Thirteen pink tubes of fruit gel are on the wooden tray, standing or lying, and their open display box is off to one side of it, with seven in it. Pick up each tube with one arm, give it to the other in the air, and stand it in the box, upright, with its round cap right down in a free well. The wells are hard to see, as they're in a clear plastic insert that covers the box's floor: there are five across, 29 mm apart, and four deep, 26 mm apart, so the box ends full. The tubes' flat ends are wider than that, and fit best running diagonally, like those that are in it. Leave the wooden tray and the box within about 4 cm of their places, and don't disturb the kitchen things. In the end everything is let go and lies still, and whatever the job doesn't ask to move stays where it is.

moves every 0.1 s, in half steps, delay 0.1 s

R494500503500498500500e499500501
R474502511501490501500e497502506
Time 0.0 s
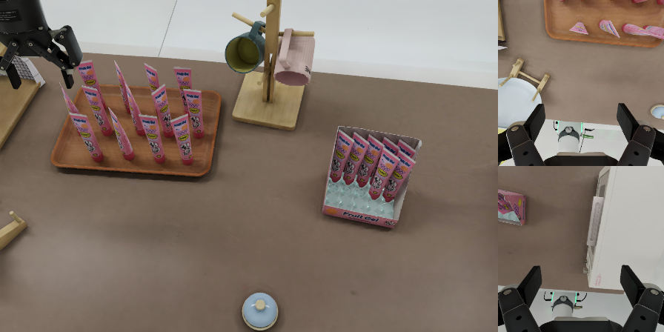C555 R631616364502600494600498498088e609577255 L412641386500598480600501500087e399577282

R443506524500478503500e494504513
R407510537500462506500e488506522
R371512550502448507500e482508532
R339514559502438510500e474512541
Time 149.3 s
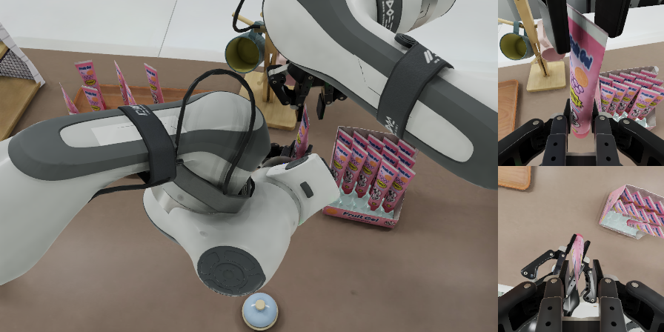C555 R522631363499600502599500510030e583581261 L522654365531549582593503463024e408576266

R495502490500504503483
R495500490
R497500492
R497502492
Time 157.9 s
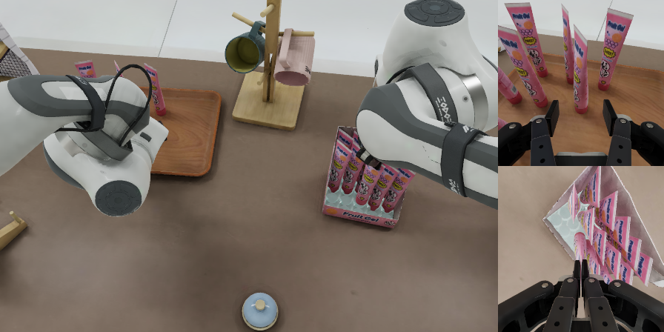C555 R558674370502600505574495567004e597578257 L435694414485550585599501517057e406580289

R498496509 L500508508
R500498506 L500506506
L500504506
L500504506
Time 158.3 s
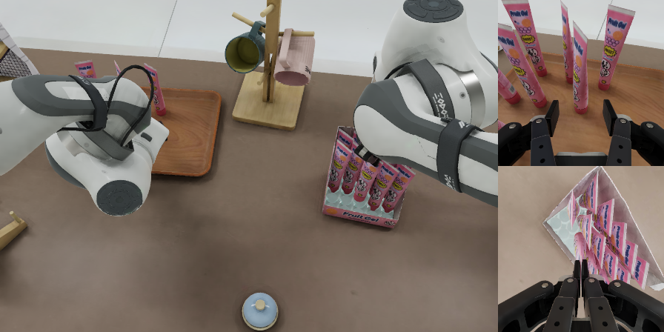C555 R557673371502600506574495567004e596578258 L435695414485550585599501517057e406581290

R501500496 L499504504
R501498496 L500504503
R501498496
hold
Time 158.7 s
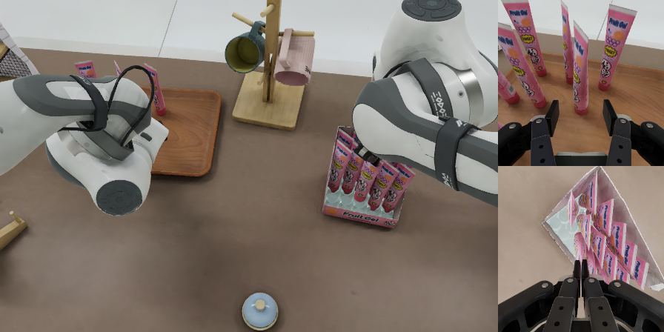C555 R557674371502600505574495567004e595578258 L435696415485550585598501517057e406581291

hold
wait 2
R500502497 L498506514
R500504497 L497514530
R500506497 L494522543
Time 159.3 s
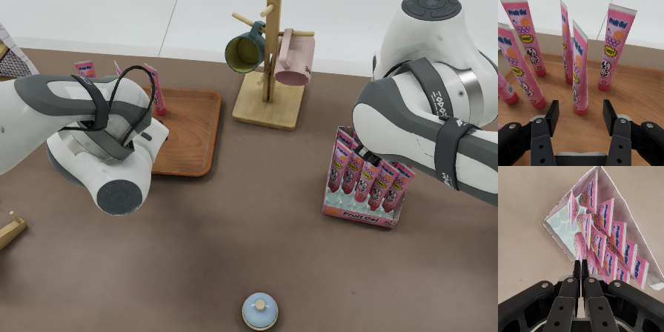C555 R557673371503600505574495567004e595578258 L435696415485550585599501517057e406581291

R500508497 L491528549
R500510497 L492530547
R500512497 L495528541
R500512497 L500520530
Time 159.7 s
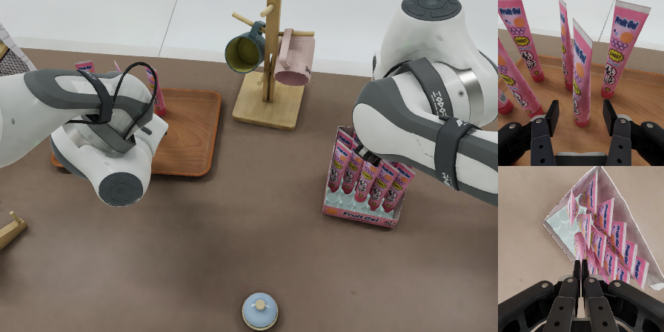C555 R557673371503600505574495567004e595578258 L434699422484549586598501518057e407584297

R500514497 L502514521
R499516499 L502510518
R499518499 L502506513
R500518500 L500504508
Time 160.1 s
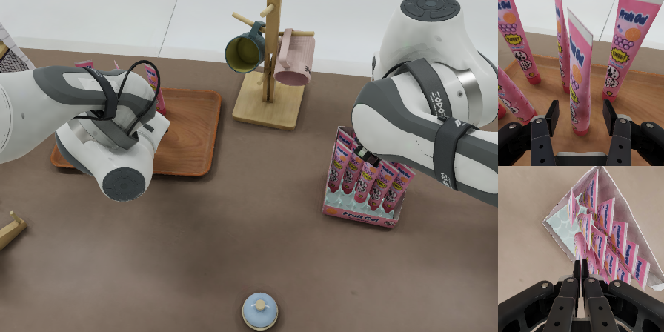C555 R557674371503600504574495567004e595578259 L434701425484549586598501518057e408586301

R501520499 L500502503
R501520499
R500522497
R499522499 L503500497
